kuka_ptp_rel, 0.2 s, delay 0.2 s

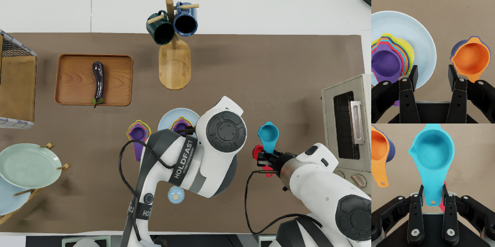R joints 17 -21 0 -154 -12 147 28, 433 -286 113, 27 -1 -96, -1 -100 1, 34. L joints 84 -48 -115 -86 -41 113 -28, 518 -74 98, 10 0 -100, 8 -100 1, 50. Camera 461 -5 753, 11 0 -99, 0 -100 0

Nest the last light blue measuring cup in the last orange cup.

R: PTP_REL {A1 1.34, A2 3.05, A3 1.20, A4 3.86, A5 1.42, A6 -1.83, A7 0.15}
R: GRIP(0.0)
L: PTP_REL {A1 1.60, A2 0.44, A3 0.08, A4 -0.10, A5 0.07, A6 -0.10, A7 1.97}
L: GRIP(49.4)
